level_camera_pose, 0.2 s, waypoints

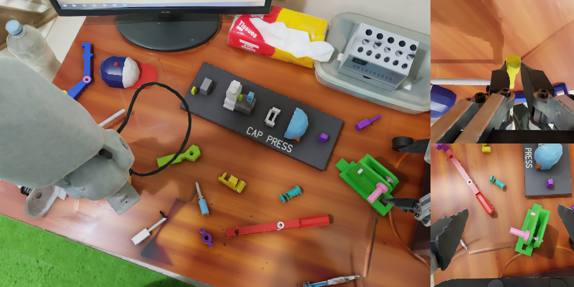R 268 594 141, -45 87 20, 43 2 90, 83. L -249 796 243, -29 89 35, -79 -2 -61, 13. Camera 842, 0 95 31, 100 0 0
R567649285455587520543502590083 L438699311471589535421498439013

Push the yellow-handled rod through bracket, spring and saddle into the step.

R567649285455587520543502590084 L437697311480594527424502435000
